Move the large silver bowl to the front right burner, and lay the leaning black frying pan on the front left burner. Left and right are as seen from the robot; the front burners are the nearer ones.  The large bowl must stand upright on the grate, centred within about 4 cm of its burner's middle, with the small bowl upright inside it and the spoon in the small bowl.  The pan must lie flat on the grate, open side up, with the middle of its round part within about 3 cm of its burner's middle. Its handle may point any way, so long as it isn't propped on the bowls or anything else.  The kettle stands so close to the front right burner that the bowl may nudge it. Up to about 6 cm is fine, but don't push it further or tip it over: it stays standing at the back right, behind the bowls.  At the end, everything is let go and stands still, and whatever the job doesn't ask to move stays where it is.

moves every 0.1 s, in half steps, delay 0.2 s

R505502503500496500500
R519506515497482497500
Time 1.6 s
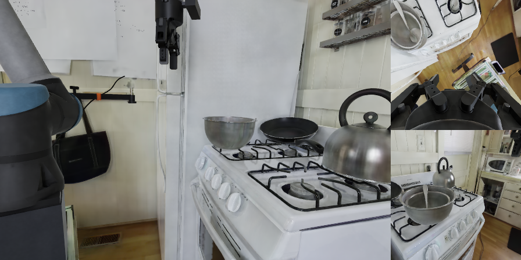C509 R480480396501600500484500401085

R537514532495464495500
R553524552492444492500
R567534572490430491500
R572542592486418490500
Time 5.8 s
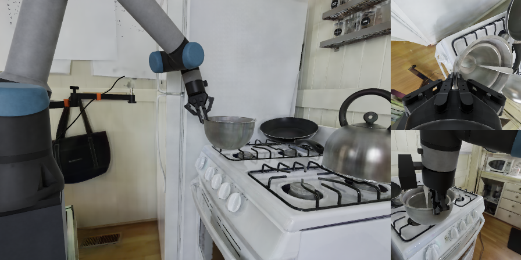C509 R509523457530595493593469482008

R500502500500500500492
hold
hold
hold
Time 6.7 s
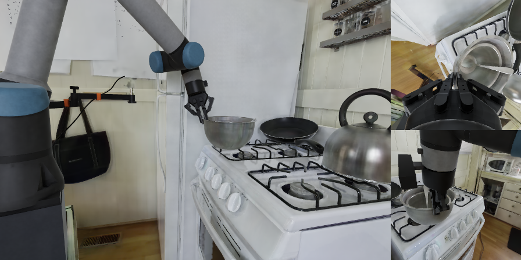C509 R509523457530595493594470482008

R512448484
R514456487
R510472492
R507482498
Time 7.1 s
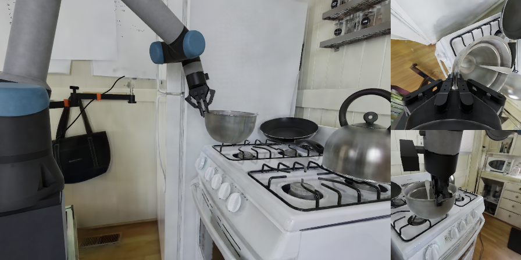C509 R510515454529595493594470482008

R504488501
R504488501
R504490501
R502494500
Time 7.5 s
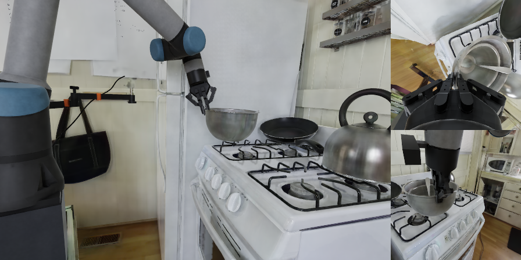C509 R511514454529595493594470482008

R502496500
hold
hold
hold
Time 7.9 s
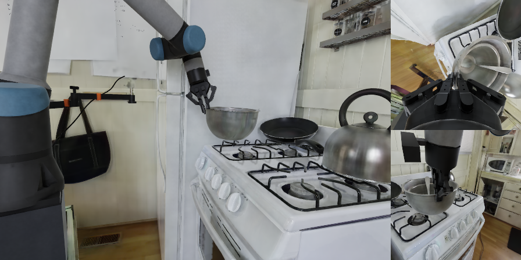C509 R511513454530595494593469482008

R514502487
R545506449500502502492
R586512396
R616518341501500504492
R625522302
R617522276
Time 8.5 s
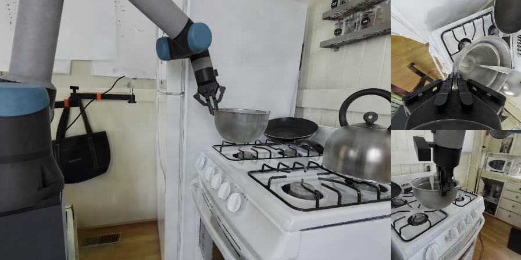C509 R521514442529595493594470481008

R598522271500500498492
R573518287
R547516326501500496492
R524510388
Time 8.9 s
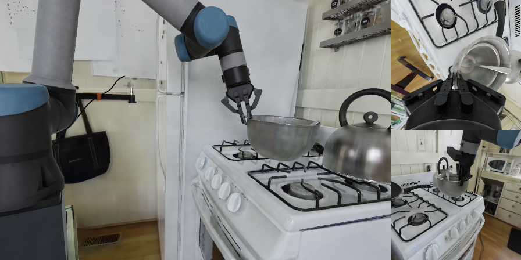C509 R542517402529595494594470482008

R508506451
R500502492
R498502501
R497502503
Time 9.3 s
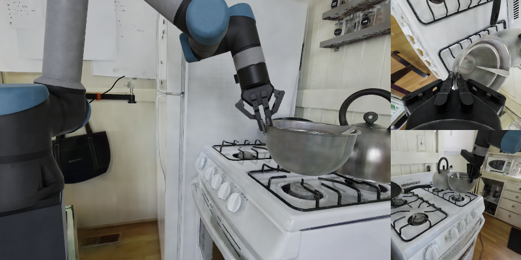C509 R547518383531595494593469481008

R497504503
R497504503
hold
hold
hold
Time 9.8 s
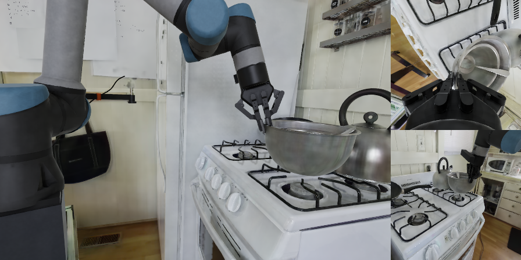C509 R547519383530595494593469481008

R500510500
R502518500
R504522501
R504520501
R501516502
R500512502
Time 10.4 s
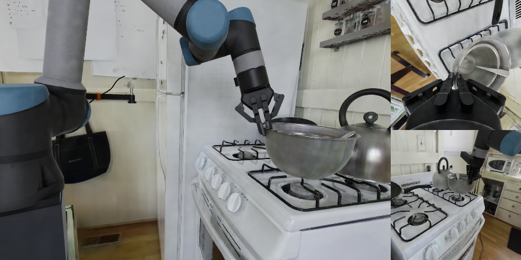C509 R547521383530595494593469481008

R500508502
R500508500
R502506500500500502526
R500506500500500502526
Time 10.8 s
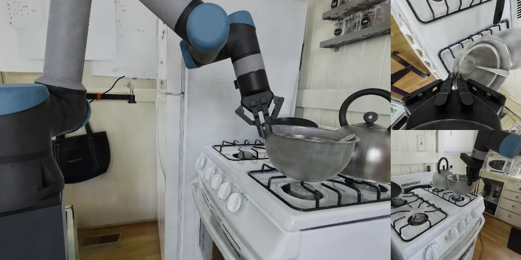C509 R547523384530595494593469481008

R500504500500500502526
R498504500500500500513
R500504500
hold
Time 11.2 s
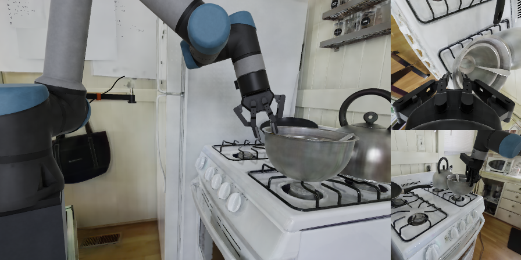C509 R547523384530595494593469481034

hold
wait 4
R494482500
R487464501
R485442511
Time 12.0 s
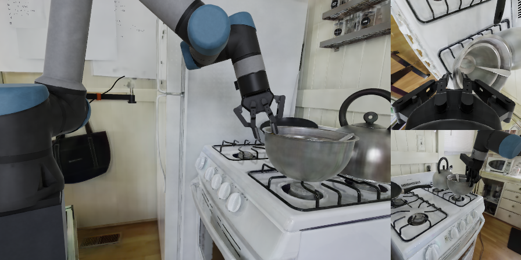C509 R547523384530595494593469481034

R485432519
R490440524
R493454519
R499476512
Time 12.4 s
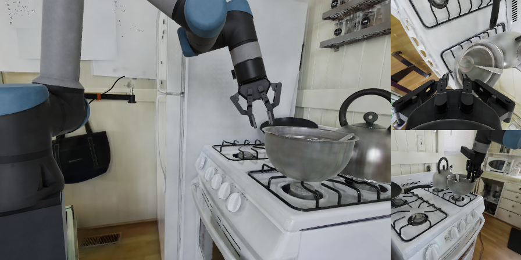C509 R545514386530595494593470481034

R499486504
R500494500
R500496500
hold
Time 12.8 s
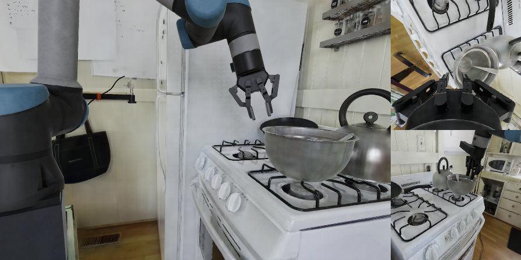C509 R544510388530595494593469481034

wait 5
R514500512500496498500
R549502545502488492500
R596510594504478483500
R636524649507468473500
R651540698509460465500
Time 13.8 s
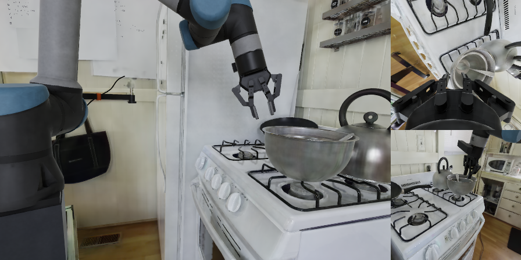C509 R549509392533594496593466485034

R647556740511454464500
R623572767513452462500
R590584776515452463500
R550592764515456465500
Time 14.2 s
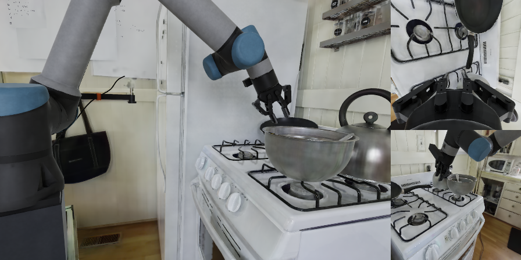C509 R576516429552584512585447505034

R517588731512460470500
R496576682510470476500
R488552615506480485500
R492528549503492495500
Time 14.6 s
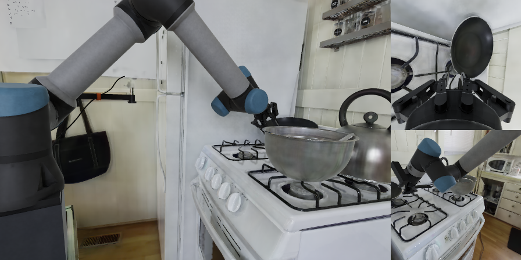C509 R585531474563570535567429520034

R497512512
R500508502
R500508502
R498508501
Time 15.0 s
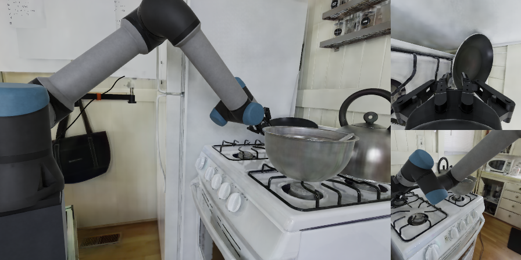C509 R584535484564566540563425523034

R498508501
R498506500
R500504500
hold
hold
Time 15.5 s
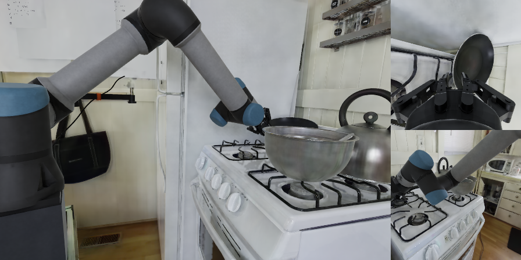C509 R584535485564566540563426523034

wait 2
R501510502
R504518507500498502500
R510522511499498504500
R512520511
R514518512
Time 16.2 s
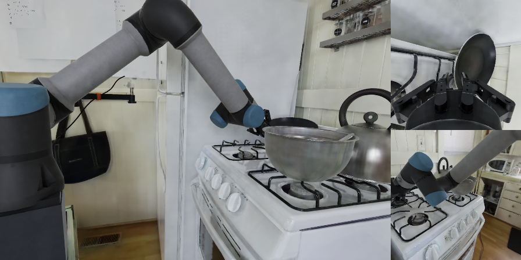C509 R584538485563567540563426523034

R516518512
R517516513
R518518511
R516516510
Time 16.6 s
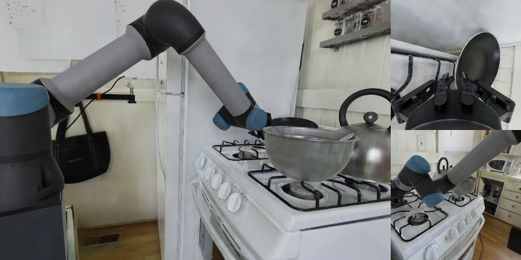C509 R587541487562567540564427524034

R514514510
R509508506
R505504505
R501502502500500502466
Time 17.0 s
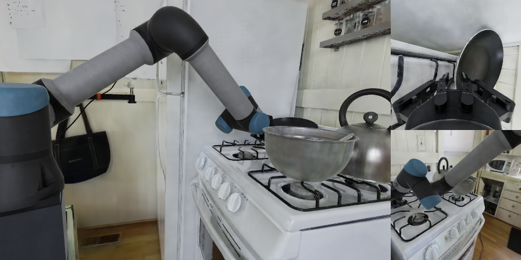C509 R590544489562567540564427524034

R501500502500500502466
R500500500500500500469
R502496500500500498485
R500498500500500500494
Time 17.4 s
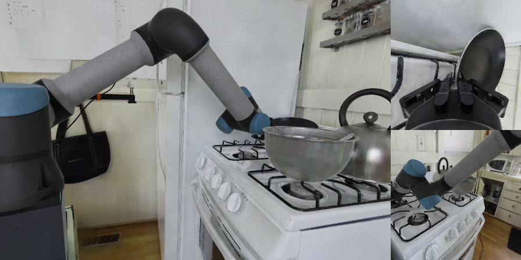C509 R590545489561568540565428524011

R500500500500500500494
R500500500500500500494
hold
hold
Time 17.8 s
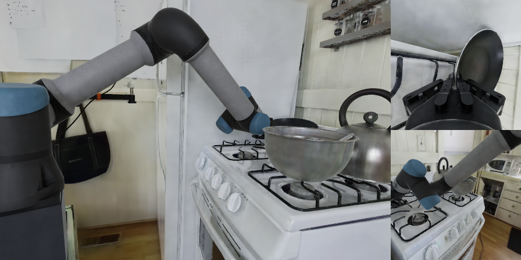C509 R590545489562568540564427524006

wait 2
R498478491500504502494
R494456484497506503494
R486438480492518506494
R480432483490526508494
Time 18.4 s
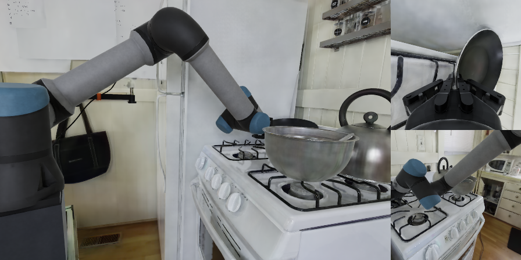C509 R590543489562568539565428523006

R475430486487534511494
R474430487487534511494
R474432489487532511494
R475432492488532507494
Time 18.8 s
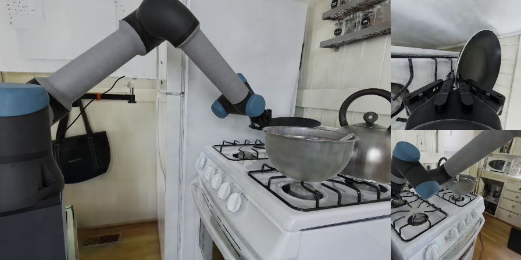C509 R585534485561575524574434517006

R481440495490524506494
R488450497493520502494
R496464499498508500494
R501474502
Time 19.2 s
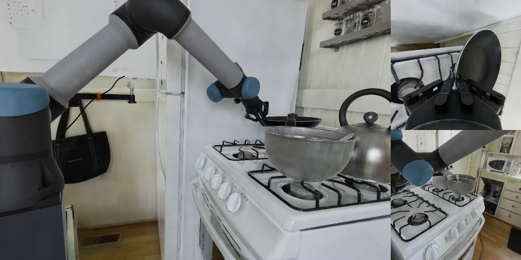C509 R581527483559581506580441509006

R503478503
R503480503
R504482501
R504482501
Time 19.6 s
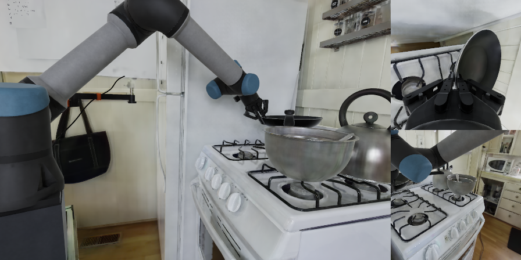C509 R580525483558581504581441507006

R502486500
R502490500
R502494500
hold
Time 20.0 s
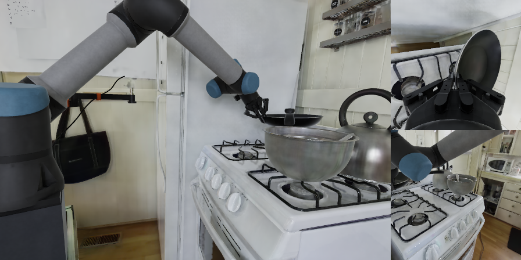C509 R581523483559581505580441507006

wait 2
R488502497500502500494
R457512491501504502494
R412526480501506504494
R370540468503508505494
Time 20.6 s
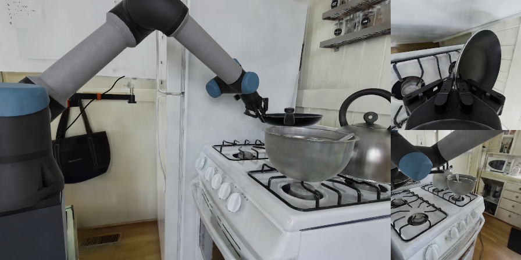C509 R579523483559580504580440506006

R340546454501510504494
R325548442503512505494
R323548433500512506494
R338542431501510504494
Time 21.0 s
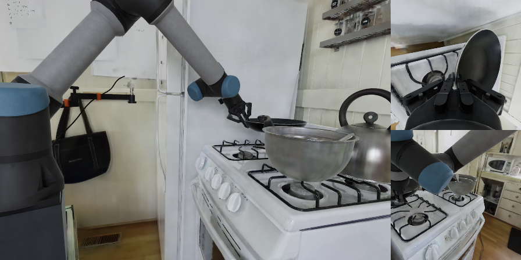C509 R556530477557582502582443501006

R367534438499508504494
R412522458
R458512479
R489506495
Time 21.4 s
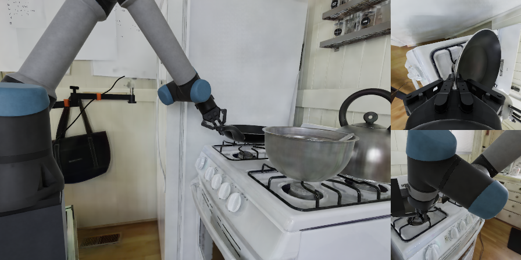C509 R527537464555583499583445495006

R499504498
R499504498
R499504498
R499504498
R499504498
R498504500
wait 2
R500512500
R500520500
R500522500
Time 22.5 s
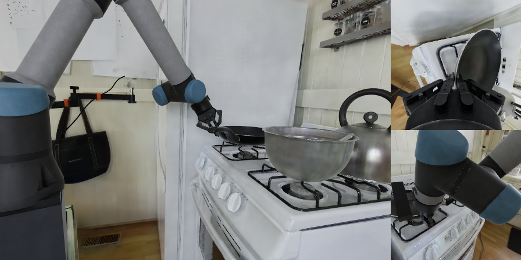C509 R526537464555583499583445495006

R498520500
R498516500
R498514500
R500508500
